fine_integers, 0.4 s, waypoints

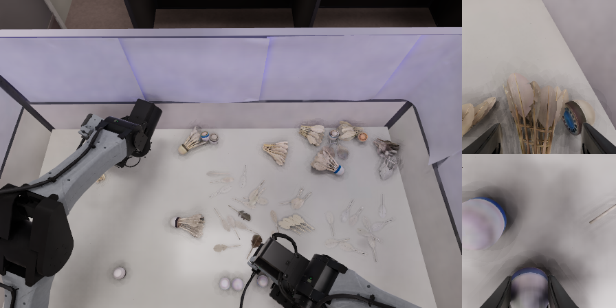R 162 -140 14, 2 6 -100, 82 -58 -2, 25. L 515 315 39, 35 64 -68, 91 -39 10, 55. Camera 142 -10 763, 43 -1 -90, -1 -100 0
16244,-14007,1437,-27526,-14235,-704,2502,51477,31452,3884,-21334,-14735,-10104,5485

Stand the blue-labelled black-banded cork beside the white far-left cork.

16201,-14069,1432,-27567,-14239,-650,1925,51509,32283,2304,-21302,-14438,-9880,5478
